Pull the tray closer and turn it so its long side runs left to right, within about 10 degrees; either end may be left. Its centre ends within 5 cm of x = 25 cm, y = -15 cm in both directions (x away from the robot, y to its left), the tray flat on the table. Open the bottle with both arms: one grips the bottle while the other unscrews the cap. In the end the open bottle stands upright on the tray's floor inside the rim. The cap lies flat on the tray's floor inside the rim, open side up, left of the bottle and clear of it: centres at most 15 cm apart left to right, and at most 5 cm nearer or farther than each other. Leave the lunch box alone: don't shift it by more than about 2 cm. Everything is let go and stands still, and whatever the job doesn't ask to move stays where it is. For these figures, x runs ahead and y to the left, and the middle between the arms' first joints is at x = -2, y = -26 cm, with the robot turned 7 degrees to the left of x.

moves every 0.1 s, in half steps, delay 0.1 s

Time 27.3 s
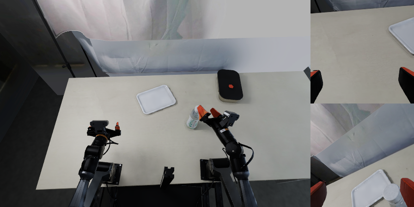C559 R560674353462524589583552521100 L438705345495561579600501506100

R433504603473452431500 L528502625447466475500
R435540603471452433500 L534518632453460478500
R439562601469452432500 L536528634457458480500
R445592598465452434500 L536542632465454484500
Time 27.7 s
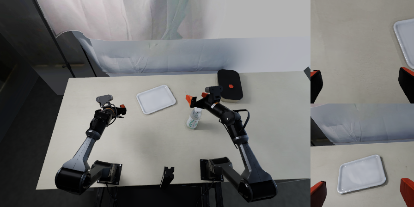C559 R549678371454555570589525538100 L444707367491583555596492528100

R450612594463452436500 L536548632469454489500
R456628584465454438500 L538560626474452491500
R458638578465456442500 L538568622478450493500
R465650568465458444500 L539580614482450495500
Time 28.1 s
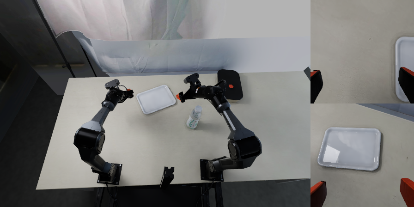C559 R541700386463583543581506558100 L450717390484591538585493553100

R471658563466460446500 L537586610486448495500
R477658553468462452500 L535594598490450498500
R480654547470464457500 L532598588494450500500
R486632535476470463500 L527590567498456500500
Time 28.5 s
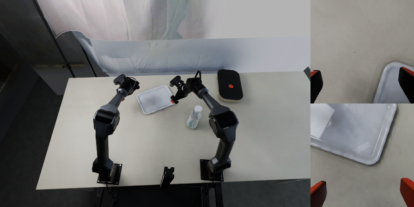C559 R536727396481597518568500574100 L457733409476594526566496575100

R491614526479474469500 L522578553500462500500
R495580518487482477500 L514556535500472502500
R497556512491486484500 L511538523500478502500
R500526508496492490500 L506520508500488502500
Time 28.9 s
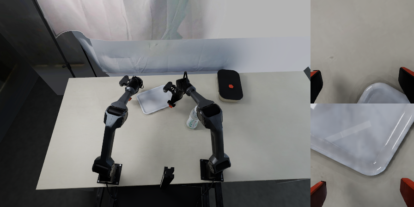C559 R535744399493600506559499581100 L460745417472594522552495585100

R500508504500494494500 L502506502500494502500
hold
hold
hold
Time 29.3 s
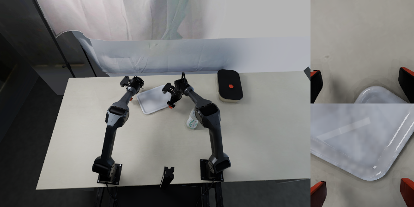C559 R535745399495600506557498582100 L460746417472594522551495586100

hold
hold
hold
hold
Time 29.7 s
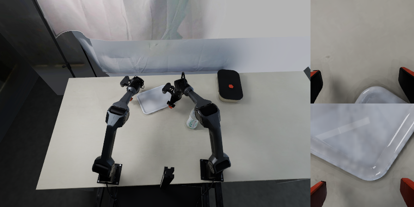C559 R535745400495600507557497582100 L460746417471593521550496586100

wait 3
R502506500498502500500 L502506502
R502512502496502500500 L502512502
R504514502 L504514502498500500500
R504516500494502498500 L504514504
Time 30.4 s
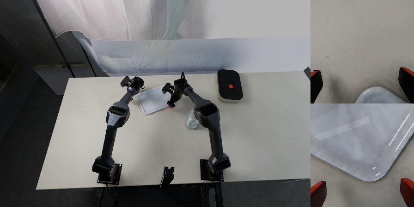C559 R535746400496600506556498583100 L460747417471593521550496587100

R504518500494502498500 L504514504498502500500
R504516500494504498500 L504514502
R506516500494504498500 L504514502496502500500
R506516502494504498500 L506516502
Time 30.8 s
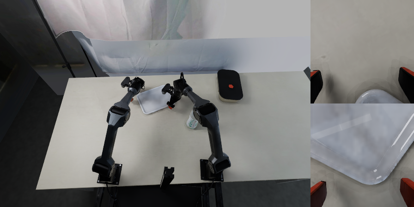C559 R535749400497600503556500583100 L460749418470593520550497587100

R508516502496504498500 L506514502
R508516502 L506516500496502500500
R508518502496504500500 L504516500494504500500
R508516502 L504514498494504500500
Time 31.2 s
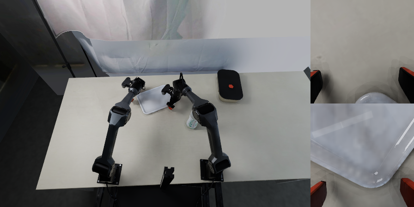C559 R535751400498600501556501583100 L461752419470593519550499587100

R508518502 L504516498492502500500
R508518502 L502516498492502500500
R506516502 L502516496494502500500
R506518502 L502516496
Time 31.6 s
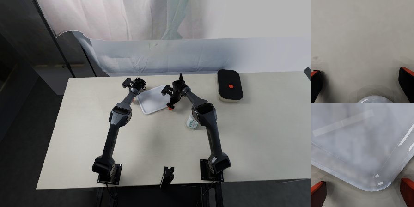C559 R535753399499600499556501583100 L461754419469594516550502586100

R506522502 L502516498
R506522502 L502518498
R506524502 L502524496
R506528500 L502530496
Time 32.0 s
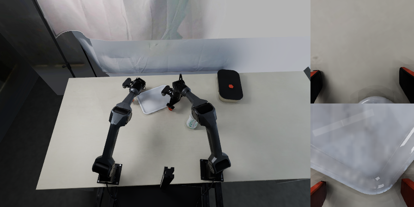C559 R535754400499600500556501583100 L461754419469594516550502586100

R500500500500500500500 L500500500500500500500
R500500500 L500500500
hold
hold
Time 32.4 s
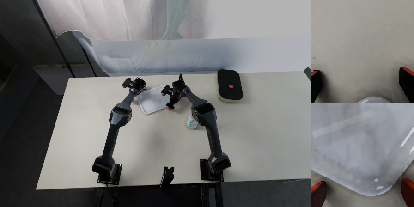C559 R535754400498600500556501583100 L461754419469594517550501586100

hold
hold
R498502502 L504502494
R494502504502500502500 L508502490
R482502503502502504500 L513502483496500500500
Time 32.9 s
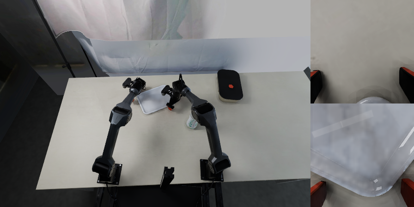C559 R535754401498600500556501583100 L461754419469594517550501586100

R474502505502504506500 L519500477
R453502488502512504500 L519500479
R437502471500520502500 L515500483496500498500
R422502454498526500500 L505502488494502492500
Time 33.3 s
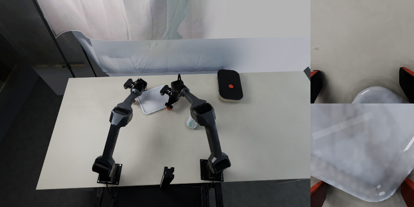C559 R530754399498600501560500580100 L464754417469594516550502586100

R419504444496530498500 L494502490491504488500
R421502436496530498500 L483504487483512475500
R423502430498530500500 L473506483476520465500
R426504422498530500500 L465506474474526465500
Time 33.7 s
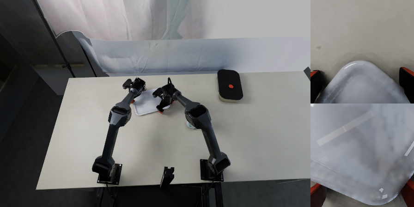C559 R517754390500600500571500570100 L462754415479597510555503584100

R426502414496532498500 L462506466476528467500
R428502405496532500500 L464504452479530473500
R435502399496530500500 L471504445483530479500
R449502391498528500500 L483504433491526486500
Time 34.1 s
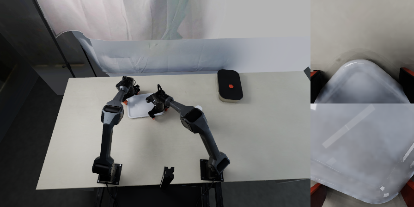C559 R506754376503600498581499558100 L455754409496600500567503574100

R459502390500526502500 L493502426496522492500
R475502387500522502500 L506502416498518496500
R487500387500518502500 L514502413500516496500
R501500398500514504500 L524500415502512496500
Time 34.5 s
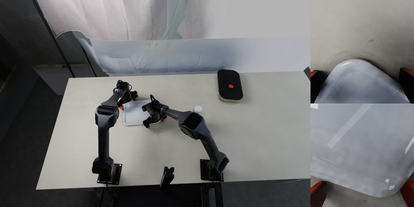C559 R501754357504600497588498548100 L454754395498600498574503567100

R508500410502510504500 L528500419502508496500
R509500436502508504500 L525500441
R504496460502506504500 L520498461
R501498480502504504500 L513498481
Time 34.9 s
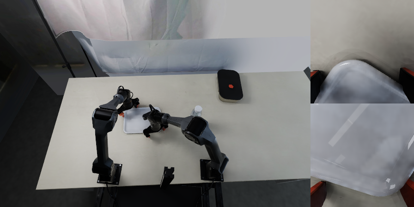C559 R503754345504600497589498546100 L457754384498600497577503563100

R498498492 L508498490
R498498498502504504500 L508498496
R498496498 L506498498
R498496498 L506498498
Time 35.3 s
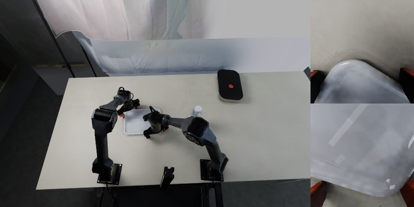C559 R503754344504600497589498545100 L457754383498600498578503563100

R498498498 L506496498
L506498498
L506498498
L504498500
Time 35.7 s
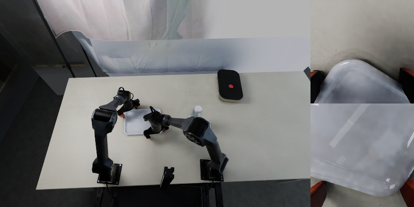C559 R504754344503600498590498544100 L458754383499600498577502563100

hold
R496498500
hold
hold
hold
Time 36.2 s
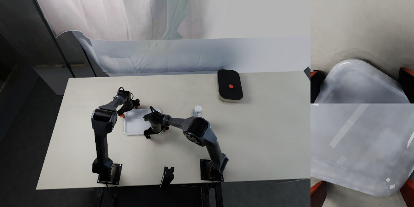C559 R504754344503600498590498543100 L458754383499600498577502564100

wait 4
R498500496500502502500 L506500498500504500500
R496500490500506502500 L510502498500506500500
R495500478500512502500 L518502497500514500500
R493502470502520500500 L524502495498522500500
R491502474502520500500 L524502497498522500500
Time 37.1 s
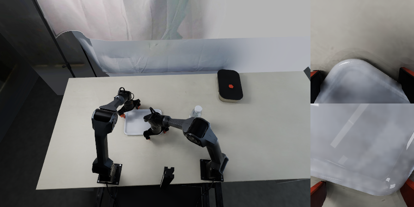C559 R503754341503600498592498539100 L460753382499600499580501560100

R493502482502516502500 L520502499498518500500
R496502494502510502500 L510504500498512502500
L504506500498508502500
R498502504 L500508498
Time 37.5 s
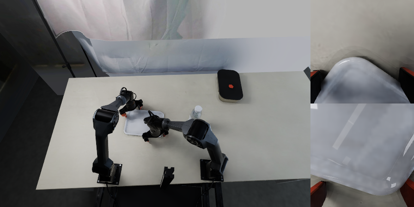C559 R502754338503600498595498532100 L462753383500600500584500555100

R498502504 L500508498
R498502504 L500508498
R500500504 L498508498
L498508498
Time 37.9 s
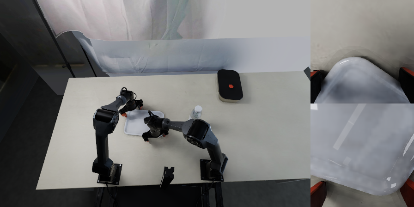C559 R502754338503600498595498531100 L462753383500600500584501554100

L498506498
L498506498
L500504498
hold
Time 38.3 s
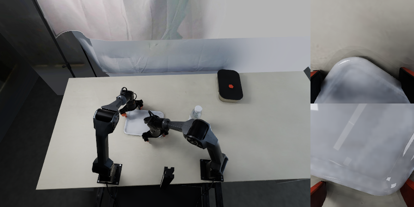C559 R502754338502600498595498531100 L462753383499600499585501553100

hold
R502498498 L498500504
R504494494 L496496506
R508472490 L493478512
R515452487500502500500 L493460516504502500500
R524414493502510506500 L507448512512514503500
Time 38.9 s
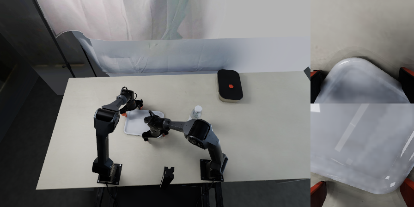C559 R501750338499600500595501531100 L463753384499600498585502552100

R536390498502520510500 L524442507522524507500
R550370506503530516500 L546446498534538510500
R561360515503540522500 L560456491542550510500
R567356517505544528500 L571464489546556508500
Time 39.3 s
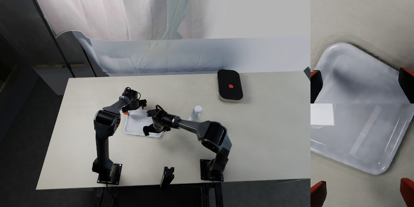C559 R504728341484598508597514521100 L471747381496599509593500537100

R569356517505546530500 L574464491548558504500
R569358513506544532500 L578462492548558500500
R570360511506544532500 L580460492548558498500
R570360509506542534500 L585458488548560494500
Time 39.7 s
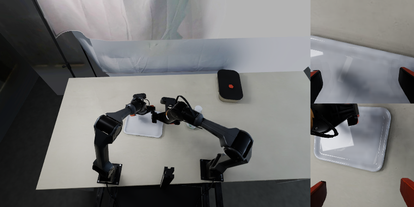C559 R513702346466591523594535500100 L485744377502595532600496505100

R570356509508540538500 L589456486548560492500
R566370505508536534500 L595454480547562488500
R560384501507532530500 L599454477545562484500
R544426496501522520500 L601452473543562482500
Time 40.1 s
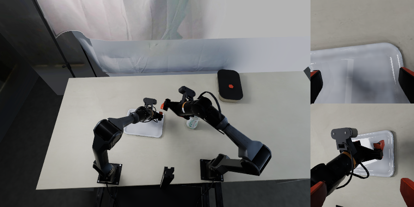C559 R522677349452579540582556487100 L501741372521585548595493470100

R530460493495514512500 L603450471543560482500
R518488491492508504500 L604448467545560480500
R510502490492504500500 L606446463547558478500
R508506490492502498500 L606444457545558474500
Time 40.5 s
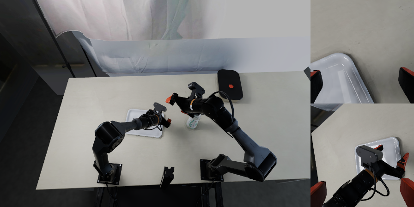C559 R525671349450575544577562484100 L518737365546572552579493439100

R508508492492502496500 L606444453545558472500
R508508492492502496500 L601450449537554472500
R508508492492502496500 L597454444535554472500
R506506494494502498500 L574462455525544475500
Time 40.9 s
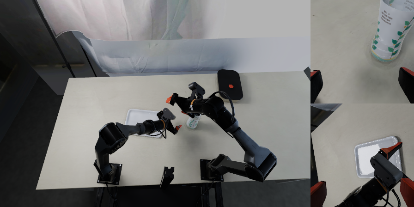C559 R525671348450576543577561482100 L535731356571553546556497417100

R504504496 L554466466519534481500
L531470485513518487500
L516472499508508490500
L506474506506504492500
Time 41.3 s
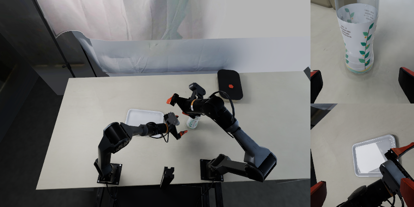C559 R526672348451577542578560481100 L542730351580546539544499410100

L504476508506502492500
L504476508506502494500
L502478510506500494500
L500482508504500494500
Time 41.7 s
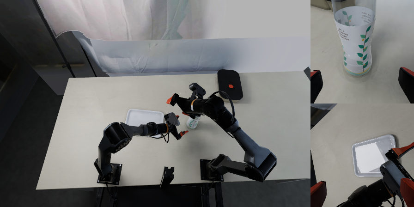C559 R526672348451577542578560481100 L542730350581545538543499410100

L500484506
L500488506
L498492504
L500494500
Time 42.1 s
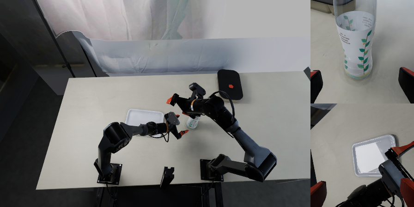C559 R526672348451577542578560481100 L543728351582543539543499410100

L500496500
hold
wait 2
L510504504
L520508511
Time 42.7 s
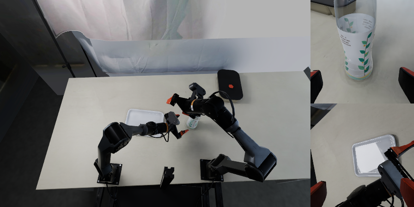C559 R526672348451577542578560481100 L543727351582542539543500410100

L541522524
L557538533
L566550537
L571556533496500506500
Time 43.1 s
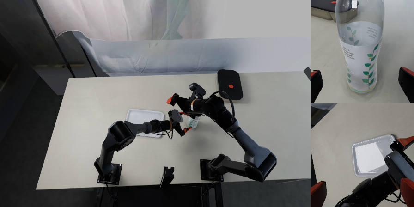C559 R526672348451577542578560481100 L551729358583540540543501410100

L567554527496500506500
L559550521496500506500
L539540512496498506500
L526532505496498506500
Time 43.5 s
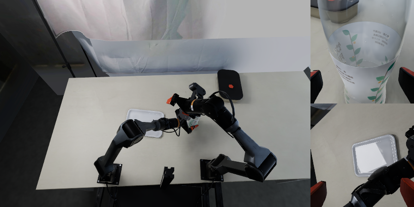C559 R526672348451577542578560481100 L561735363582541540543501410100

L512526501496498504500
L506520498494498504500
L502518496494498504500
L500516496494498504500
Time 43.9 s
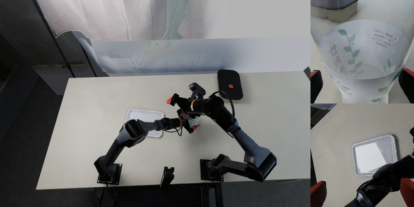C559 R526672348451577542578560481100 L563736363582541540543501410100

L500516496
L500518494
L500514496
L500510496
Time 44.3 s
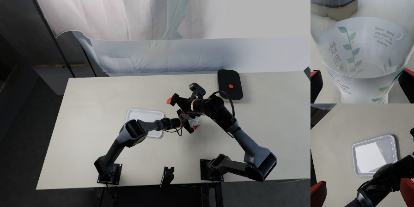C559 R526672348451577542578560481100 L563738363581543539543500410100

L500504498
hold
hold
hold
R500500500500500500466 L500500500500500500460
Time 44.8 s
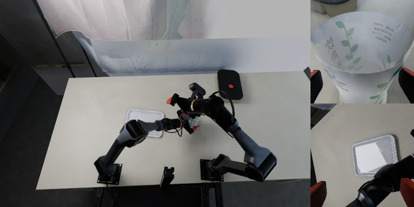C559 R526672348451577542578560481100 L563738363581544539544500410100

R500500500500500500466 L500500500502500500460
R500500500500500500481 L500500500502500500460
L500500500500500500460
L498500502500500498460
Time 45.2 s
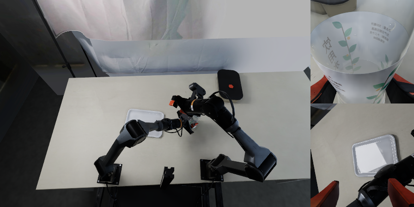C559 R526672348451577542578560481067 L563738362581544539543500410059

L498500502500500498460
L500500502500500498460
hold
hold
L500498500
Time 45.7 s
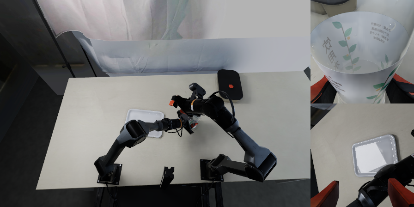C559 R526672348451577542578560481067 L563738362581543539543500410058

L500496500
L500480500
L500462498
L488444499502500502490
L476426501506496504490
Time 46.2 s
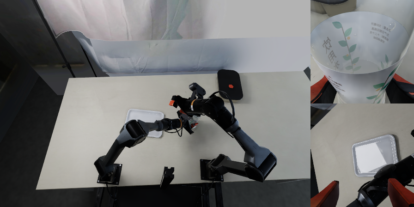C559 R526672348451577542578560481067 L562738362580546538543500410058

L450426504514494507490
L426434507522490507490
L404452507527488511490
L389466509529484515490
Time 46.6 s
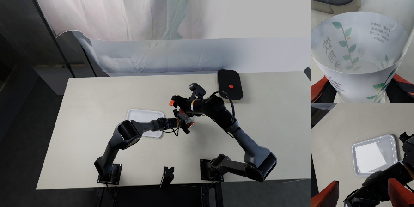C559 R526672348451577542578560481067 L551732361575548545546510412058

L385470509529484517490
L385470509529484515490
R498506500498502498500 L387468509531486515490
R496512500496502498500 L389466509531486513490
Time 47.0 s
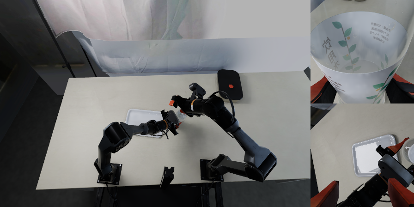C559 R526672348451577542578560480067 L530733361564552557551527418058

R492532496488506495500 L389466509533486514490
R488552493482510493500 L391466511533486514490
R484574491476512489500 L405468510529488511490
R482586489473514487500 L421468510528490509490
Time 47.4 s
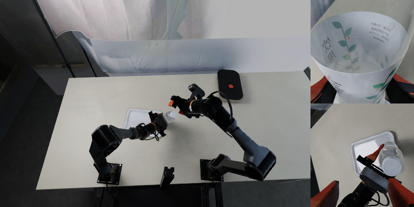C559 R525676347454580539576558472067 L511732361553550568552544427058

R486574491479512487500 L454468508522494503490
R490558494484508489500 L476468509516496499490
R496536496490504492500 L494468508512498497490
R498524498494500494500 L502470508510500494490
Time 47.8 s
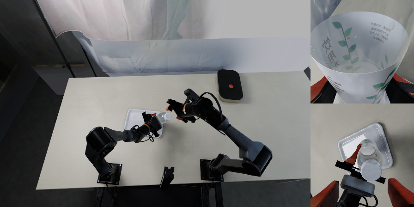C559 R523684346459585533577552462067 L504731361549548572552551431058

R498518498 L504472506508500494490
R500518498 L504472506508500494490
R500518498 L504474506506502494490
R500516498 L504474506506502494490
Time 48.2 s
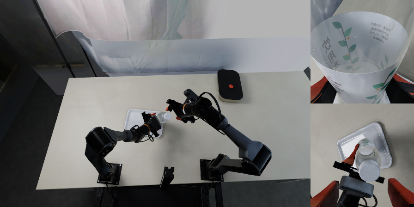C559 R523685346459585533577551461067 L504731361549547573552551432058

R500514498 L504478504506500494490
R500510498 L506486502
R500506498 L504492502
L502496502
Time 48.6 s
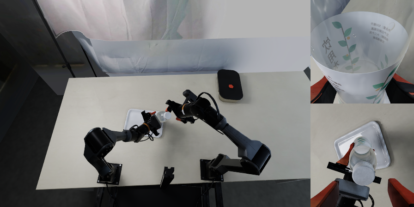C559 R523686345461586532578550461067 L504728362550544574553552433058

hold
hold
R498508502500500500495
R494514504500500500495
R484528507
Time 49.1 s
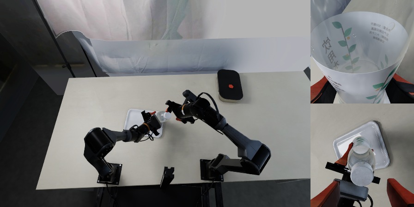C559 R523688345462587531578548461063 L504728362550544574553552433058

R475538513
R473540515
R475538515
R481524513
